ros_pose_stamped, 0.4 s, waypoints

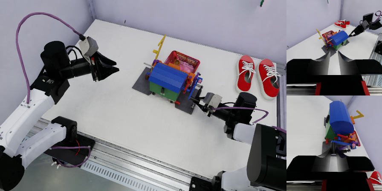R 312 -145 101, 31 93 -17, 86 -20 47, 18. L 251 183 260, 67 -74 -7, -74 -67 0, 28. Camera -153 -67 800, 50 17 -85, 33 -94 1
right_pose: {position: {x: 0.3124, y: -0.1448, z: 0.1006}, orientation: {x: -0.493, y: -0.586, z: -0.597, w: 0.238}}
right_gripper: {position: 0.0181}
left_pose: {position: {x: 0.2509, y: 0.1831, z: 0.2597}, orientation: {x: 0.666, y: -0.298, z: 0.625, w: 0.276}}
left_gripper: {position: 0.0284}

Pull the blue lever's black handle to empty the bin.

right_pose: {position: {x: 0.3008, y: -0.1473, z: 0.1055}, orientation: {x: -0.476, y: -0.594, z: -0.603, w: 0.237}}
right_gripper: {position: 0.0000}
left_pose: {position: {x: 0.2508, y: 0.1834, z: 0.2589}, orientation: {x: 0.669, y: -0.298, z: 0.624, w: 0.274}}
left_gripper: {position: 0.0283}
